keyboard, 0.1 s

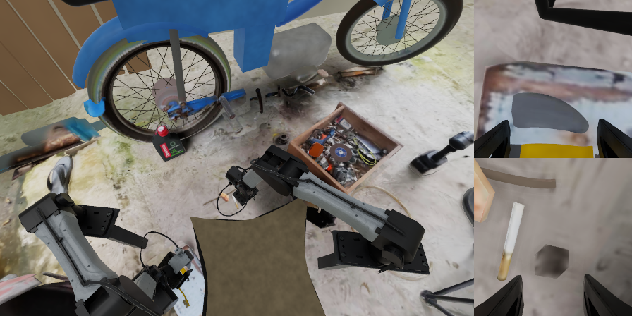R 3 985 349, -8 99 8, 77 1 64, 48. L -244 948 58, 35 87 35, 71 0 -70, 70. Camera 1030, -3 87 50, 100 3 0

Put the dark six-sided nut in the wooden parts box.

R> a1 f6 w1 L> d2 r11 s6 k1
